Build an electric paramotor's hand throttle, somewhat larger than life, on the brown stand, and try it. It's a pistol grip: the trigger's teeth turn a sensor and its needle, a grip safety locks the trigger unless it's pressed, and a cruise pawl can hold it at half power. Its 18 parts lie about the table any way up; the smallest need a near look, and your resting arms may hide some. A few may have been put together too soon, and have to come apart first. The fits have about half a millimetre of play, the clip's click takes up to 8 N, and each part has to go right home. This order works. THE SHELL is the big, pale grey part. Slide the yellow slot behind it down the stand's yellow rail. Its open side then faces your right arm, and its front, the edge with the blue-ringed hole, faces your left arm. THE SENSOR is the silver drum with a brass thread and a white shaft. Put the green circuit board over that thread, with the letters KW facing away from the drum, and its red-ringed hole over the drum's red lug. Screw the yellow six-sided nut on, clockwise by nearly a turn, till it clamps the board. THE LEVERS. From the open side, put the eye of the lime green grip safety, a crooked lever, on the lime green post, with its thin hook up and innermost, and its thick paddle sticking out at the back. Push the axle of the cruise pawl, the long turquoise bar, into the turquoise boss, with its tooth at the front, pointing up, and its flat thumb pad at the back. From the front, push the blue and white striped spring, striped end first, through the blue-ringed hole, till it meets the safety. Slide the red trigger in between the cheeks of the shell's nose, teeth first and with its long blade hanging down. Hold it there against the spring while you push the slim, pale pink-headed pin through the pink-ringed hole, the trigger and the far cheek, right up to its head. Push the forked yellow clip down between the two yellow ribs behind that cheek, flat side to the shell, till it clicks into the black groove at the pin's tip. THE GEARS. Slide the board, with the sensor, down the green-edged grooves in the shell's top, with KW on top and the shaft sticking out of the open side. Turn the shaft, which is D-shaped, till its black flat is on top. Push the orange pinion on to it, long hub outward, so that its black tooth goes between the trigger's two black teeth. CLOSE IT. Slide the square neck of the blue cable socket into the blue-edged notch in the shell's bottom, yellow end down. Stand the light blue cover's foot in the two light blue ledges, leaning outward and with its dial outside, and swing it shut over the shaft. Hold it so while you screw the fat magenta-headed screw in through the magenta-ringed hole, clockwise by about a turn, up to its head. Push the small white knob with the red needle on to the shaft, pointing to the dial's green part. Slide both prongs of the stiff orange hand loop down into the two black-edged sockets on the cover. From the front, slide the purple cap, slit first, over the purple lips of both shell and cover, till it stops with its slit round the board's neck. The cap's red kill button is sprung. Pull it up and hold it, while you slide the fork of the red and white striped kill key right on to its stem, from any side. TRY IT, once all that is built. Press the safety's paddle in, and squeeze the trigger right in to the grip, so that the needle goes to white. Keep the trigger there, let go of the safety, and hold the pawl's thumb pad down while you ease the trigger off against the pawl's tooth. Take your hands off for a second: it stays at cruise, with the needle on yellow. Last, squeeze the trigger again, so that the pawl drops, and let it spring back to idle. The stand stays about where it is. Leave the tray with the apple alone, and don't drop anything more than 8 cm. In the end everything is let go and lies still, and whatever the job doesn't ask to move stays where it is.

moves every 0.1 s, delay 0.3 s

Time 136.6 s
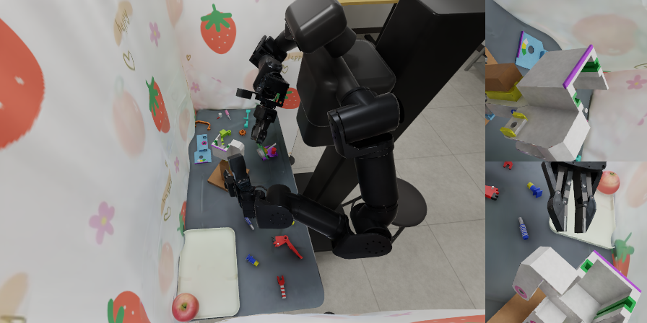C556 R516670391472574440463550579038e537647507 L491686366470553579593500535024e591657306

R491478498504487514490
R492478498504486514490
R491478499504487515490
R490478499504487515490 L500500501
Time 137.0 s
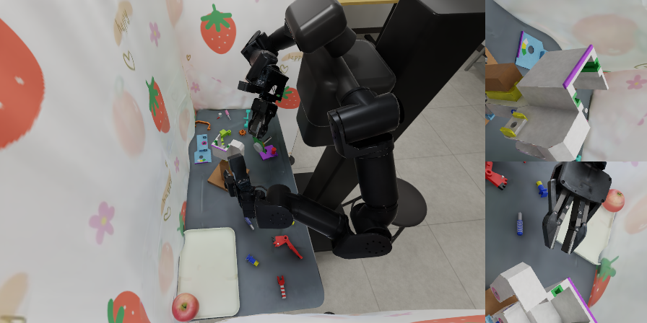C556 R514662391470573439440535572038e527643505 L491686366470553579593500535024e591657306

R492478498504487514490
R491477498504487514490
R491475498504488513490
R490472498503490512490
